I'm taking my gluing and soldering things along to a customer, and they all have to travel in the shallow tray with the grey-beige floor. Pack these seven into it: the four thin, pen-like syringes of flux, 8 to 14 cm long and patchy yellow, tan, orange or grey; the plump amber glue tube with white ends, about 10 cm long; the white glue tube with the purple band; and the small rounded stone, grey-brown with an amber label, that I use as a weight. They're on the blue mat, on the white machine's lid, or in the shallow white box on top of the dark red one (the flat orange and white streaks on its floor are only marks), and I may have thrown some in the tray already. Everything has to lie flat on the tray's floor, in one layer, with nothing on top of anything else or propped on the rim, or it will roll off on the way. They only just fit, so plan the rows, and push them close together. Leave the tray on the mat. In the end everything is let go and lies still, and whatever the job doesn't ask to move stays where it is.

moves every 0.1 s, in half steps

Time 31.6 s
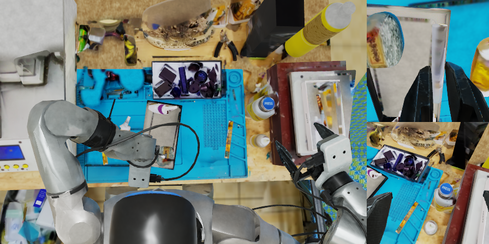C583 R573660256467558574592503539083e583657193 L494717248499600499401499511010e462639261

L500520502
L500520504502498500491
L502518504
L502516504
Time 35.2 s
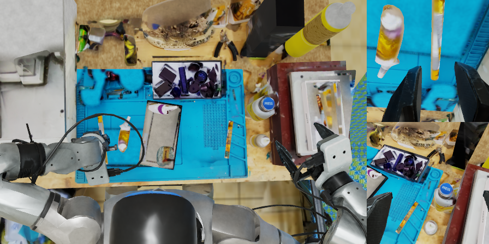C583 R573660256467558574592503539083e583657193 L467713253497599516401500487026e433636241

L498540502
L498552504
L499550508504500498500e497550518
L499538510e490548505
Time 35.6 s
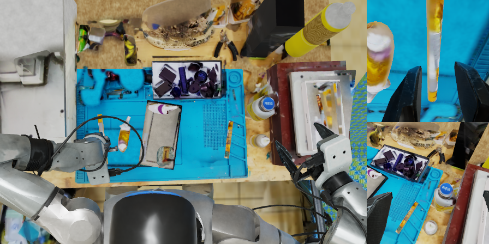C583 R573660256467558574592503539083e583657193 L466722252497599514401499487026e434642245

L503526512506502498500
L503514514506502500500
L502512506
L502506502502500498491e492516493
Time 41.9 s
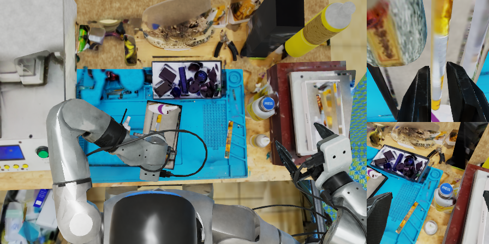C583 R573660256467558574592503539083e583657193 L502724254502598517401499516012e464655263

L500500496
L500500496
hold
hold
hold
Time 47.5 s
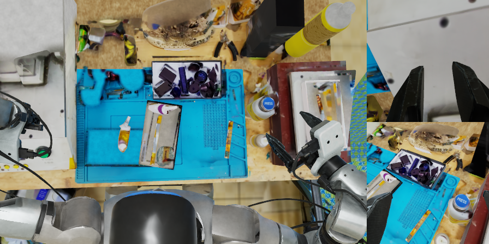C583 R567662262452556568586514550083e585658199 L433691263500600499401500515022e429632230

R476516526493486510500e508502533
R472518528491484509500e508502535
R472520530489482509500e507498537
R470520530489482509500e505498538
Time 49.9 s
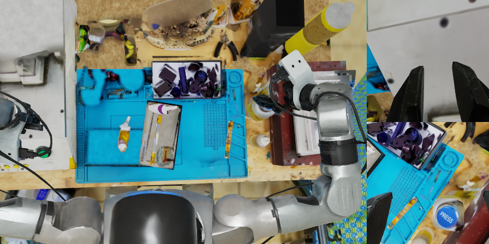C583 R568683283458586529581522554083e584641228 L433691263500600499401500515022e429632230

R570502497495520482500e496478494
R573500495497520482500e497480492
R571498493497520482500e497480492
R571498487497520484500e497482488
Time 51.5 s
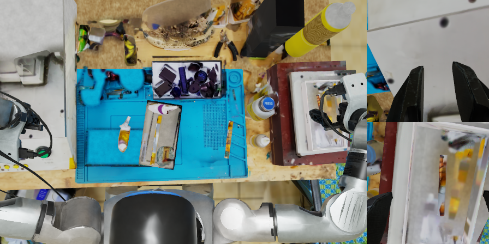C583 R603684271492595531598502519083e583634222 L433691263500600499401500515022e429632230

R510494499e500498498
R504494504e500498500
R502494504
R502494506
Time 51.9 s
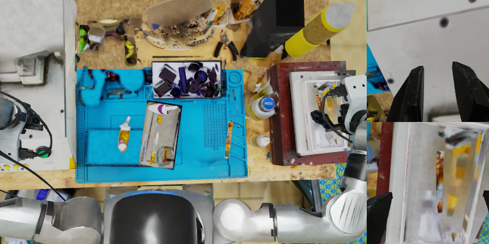C583 R604684271493595531598502518083e583634222 L433691263500600499401500515022e429632230

R502494506
R500492506
R500494506
R500496504
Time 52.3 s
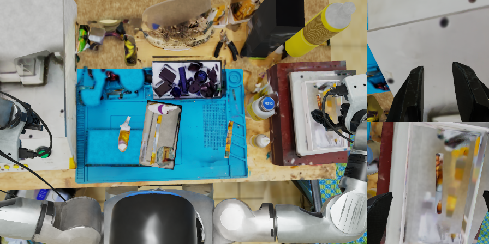C583 R604684271493595532598501518083e583634221 L433691263500600499401500515022e429632230

hold
hold
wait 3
R504520500500500500460
R506540500500502498460
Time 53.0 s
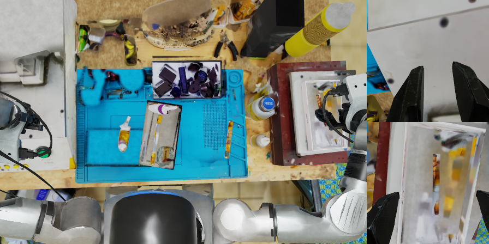C583 R605685271495595532599500517060e583634222 L433691263500600499401500515022e429632230

R506554498500502500460
R504554500502502500475
R500544502502500500487
R500534500
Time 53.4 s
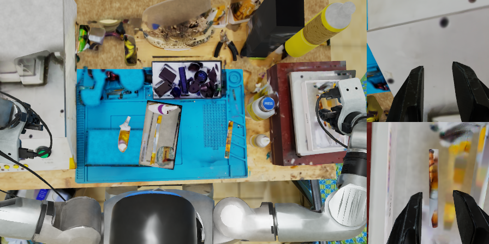C583 R606693271496594533599498516026e583635223 L433691263500600499401500515022e429632230

R498524498
R496518498
R496512498500500502489
R496508498498500502489
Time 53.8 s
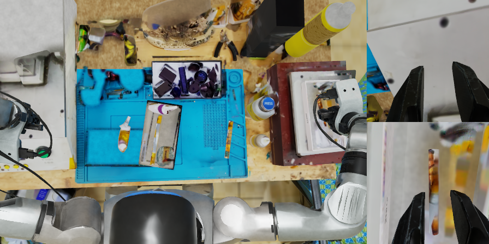C583 R606695272496594533599498516018e583636223 L433691263500600499401500515022e429632230

R498506496498500502494
R498506496
R500504496
R500502496
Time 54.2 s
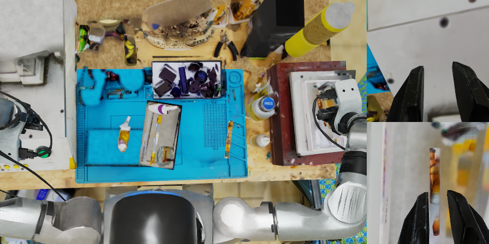C583 R606696271496594533599499516015e583636223 L433691263500600499401500515022e429632230

R500502498500500502485
R500502498500500502485
R500500498500500500492
R500500500500500500492
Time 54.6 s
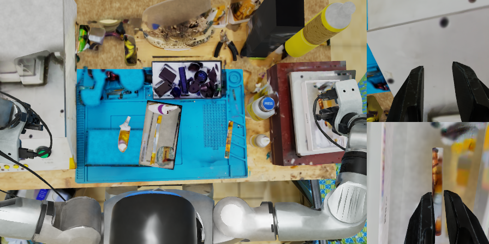C583 R606696271496594533599499516009e583636223 L433691263500600499401500515022e429632230

R500502500500500500492
R498500500
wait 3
R500486500
R500472500
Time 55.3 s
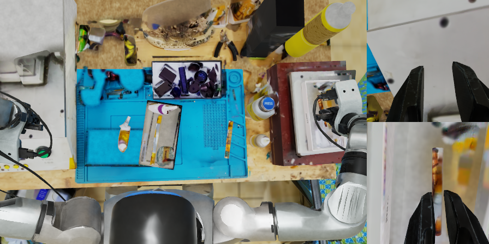C583 R605695271495594533599500516009e583636223 L433691263500600499401500515022e429632230

R498446500
R500428500500496498492
R470442498500472498492
R446464494498450496492
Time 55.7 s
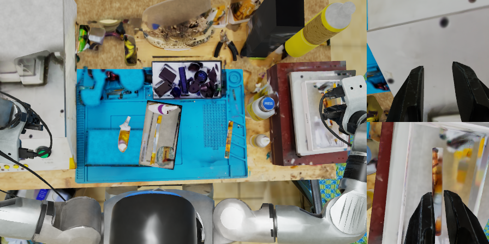C583 R602685271491594532597501524009e583634220 L433691263500600499401500515022e429632230

R424484491500436496492
R414492498502428498492
R410498500502426498492
R410502500502424498492
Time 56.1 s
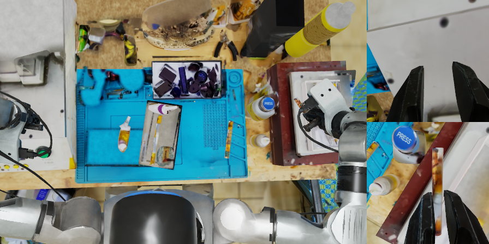C583 R588685269479594526580501560009e583633216 L433691263500600499401500515022e429632230

R410512498502426498492
R412520496504426498492
R412528494502426500492
R412532494502426500492
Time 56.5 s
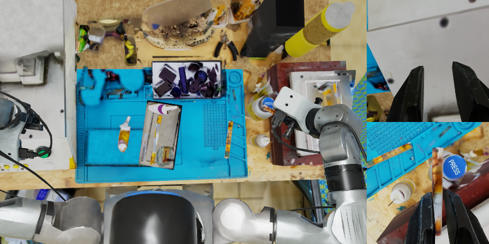C583 R573689267469594515547501588009e583633217 L433691263500600499401500515022e429632230

R412532494502426498492
R412530492502426498492
R414530492502428498492
R416530492502428500492
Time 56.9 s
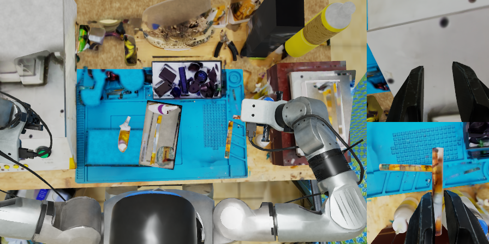C583 R558694266466594500506502600009e583635224 L433691263500600499401500515022e429632230

R414530492502428500492
R416530492502428500492
R416530492504428498492
R416530492504428500492
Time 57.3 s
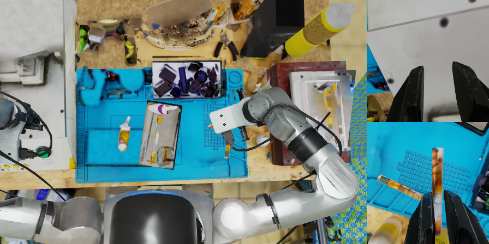C583 R546700264467594487469502595009e581638234 L433691263500600499401500515022e429632230

R418528492504428500492
R420526496504430500492
R420526498504430498492
R422526498504430498492
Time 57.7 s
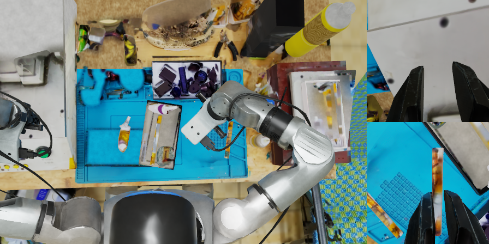C583 R528706262476593472428502569009e573645249 L433691263500600499401500515022e429632230

R422526498506430500492
R422526500506432500492
R428524503506436500492
R434520503506440500492
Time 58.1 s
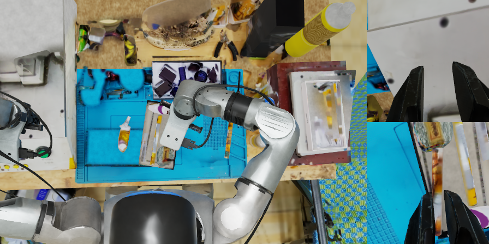C583 R515712261489593466406501535009e559652259 L433691263500600499401500515022e429632230

R451514509506454500492
R461508507504464500492
R479502509504480500492
R491496509504490500492
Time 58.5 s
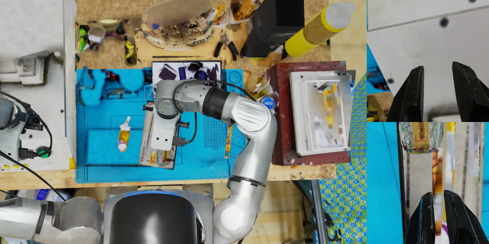C583 R509715261495593465401501517009e551655262 L433691263500600499401500515022e429632230

R497492508504496500492
R496492506
R494492504
R494492504
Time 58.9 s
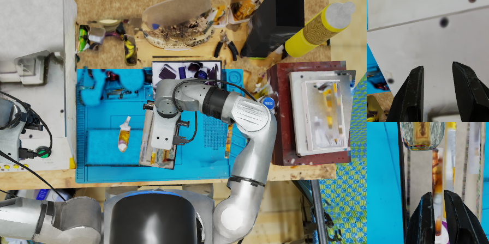C583 R509714261495594466401501516009e550655262 L433691263500600499401500515022e429632230

R496494502
R496498502
hold
hold
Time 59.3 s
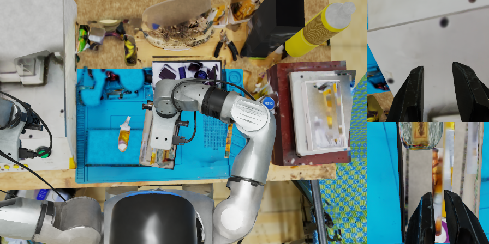C583 R508714261496594466401501515009e550654262 L433691263500600499401500515022e429632230

hold
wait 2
R502510498
R502518496
R502524494
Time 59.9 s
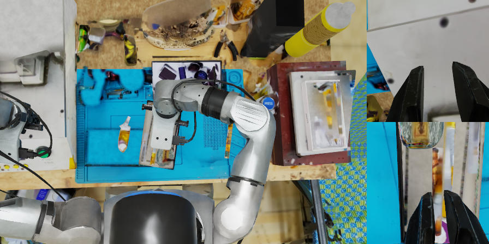C583 R508715262496594467401500514009e550655262 L433691263500600499401500515022e429632230

R502520494
R502518496
R502518496
R502520496
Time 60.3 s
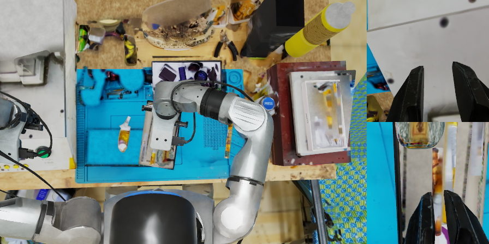C583 R508718261496594467401500514009e549656262 L433691263500600499401500515022e429632230

R504518498
R504516498
R504516496
R502514496
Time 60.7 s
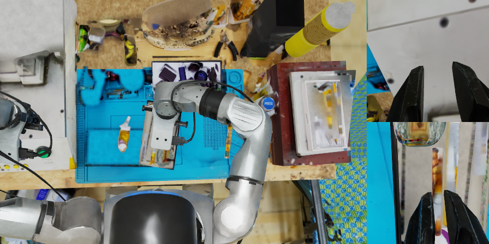C583 R508720262496594467401500514009e549658262 L433691263500600499401500515022e429632230

R502510496
R502506496
R504506494
R502506494
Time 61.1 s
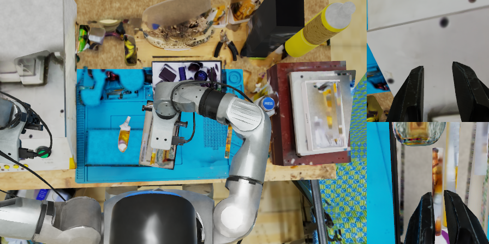C583 R508720262496594467401500514009e549658262 L433691263500600499401500515022e429632230

R504506496
R502504498
hold
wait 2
R500500498502500502514
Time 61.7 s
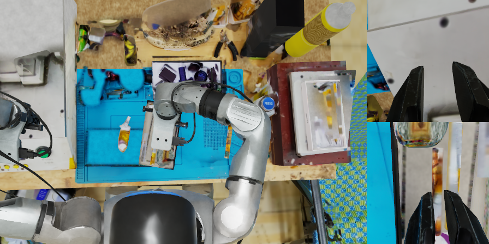C583 R509721261496594466401501515009e549658262 L433691263500600499401500515022e429632230

hold
hold
R500500500500500500492
R500500500500500500491
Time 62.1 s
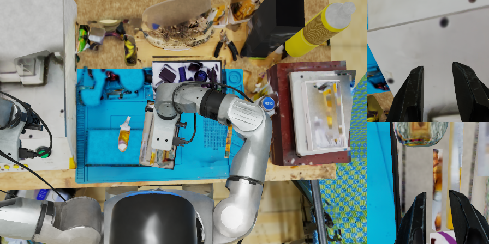C583 R509721261495594467401500515016e549658262 L433691263500600499401500515022e429632230

R500500500500500500494
hold
hold
hold
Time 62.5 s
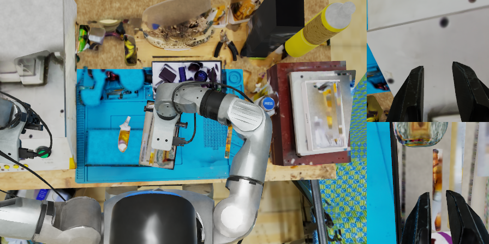C583 R509721261495594467401500515013e549658262 L433691263500600499401500515022e429632230

R500486500
R500472500
R524458496504500500500
R547452491510498499500
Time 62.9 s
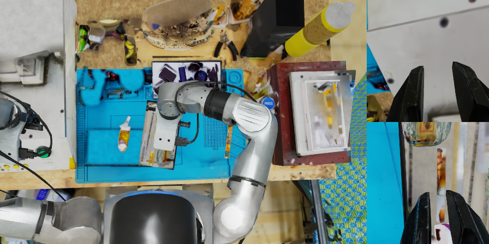C583 R512717262495595469401500516013e553655261 L433691263500600499401500515022e429632230

R586468480518496497506
R610488476526494498506
R628502475530494496508
R626506471528492496505
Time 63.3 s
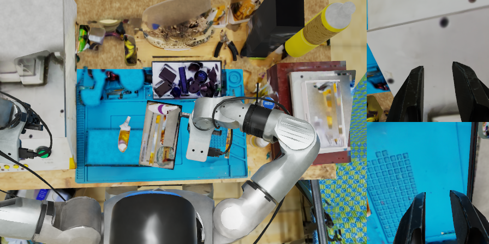C583 R530714259497598482402501518020e569648253 L433691263500600499401500515022e429632230

R613506468524490496506
R606506472522490496500
R582506478518490497500
R566506481512492499500
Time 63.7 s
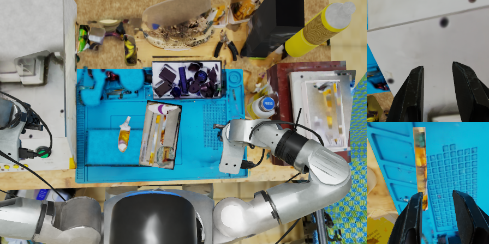C583 R551714256500600499401500516025e581642237 L433691263500600499401500515022e429632230

R533506486506494500500
R517504489
R503504490
R503504490
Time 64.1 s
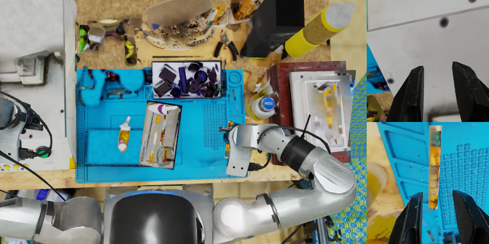C583 R553714256499600502401499514025e582641233 L433691263500600499401500515022e429632230

R503504490
R503504490
R502502494
R500502496
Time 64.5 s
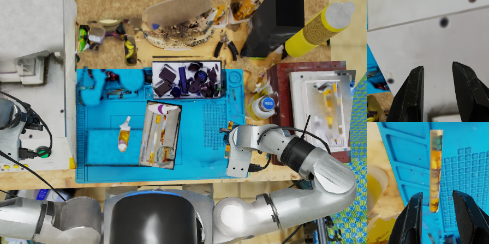C583 R554714255500600501401499514025e582641233 L433691263500600499401500515022e429632230

hold
hold
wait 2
R500522500
R500544502
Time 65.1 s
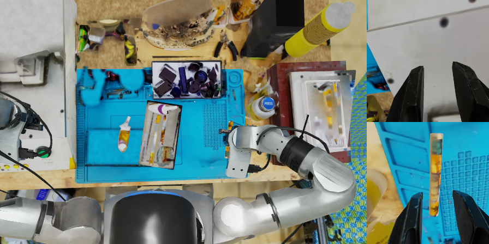C583 R553715254499600500401499514025e582641234 L433691263500600499401500515022e429632230

R502548504
R505536508
R505522508
R504516506
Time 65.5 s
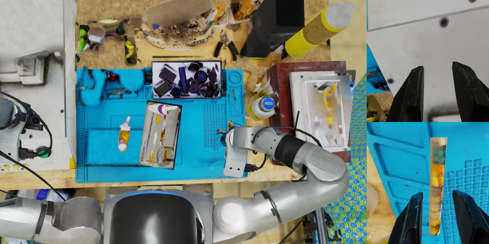C583 R553722254499600500401499514025e581645237 L433691263500600499401500515022e429632230

R504508504502500498492
R504504502500500498492
R502500502500500498495
hold
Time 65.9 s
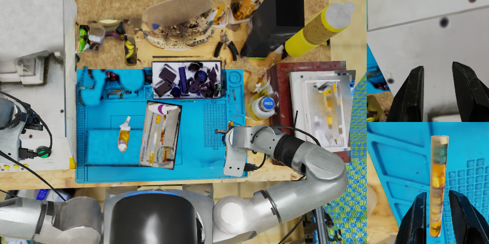C583 R553723254500600500401500514018e581646237 L433691263500600499401500515022e429632230

hold
hold
R500500502500500500489
R500500502500500500489
R500500502502500500495
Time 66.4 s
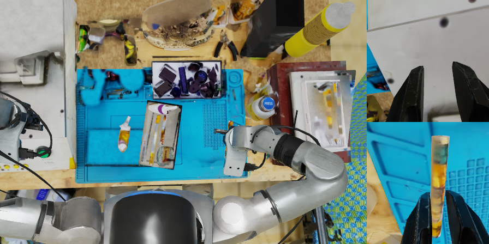C583 R553723254500600500401500513012e581646237 L433691263500600499401500515022e429632230

R500500502502500500495
R500500502500500500495
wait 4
R500486500
R500474500
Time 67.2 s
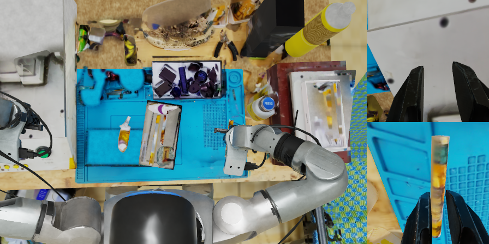C583 R554722255501600501401500513012e581645238 L433691263500600499401500515022e429632230

R478458498
R454450497
R414460500
R385476504
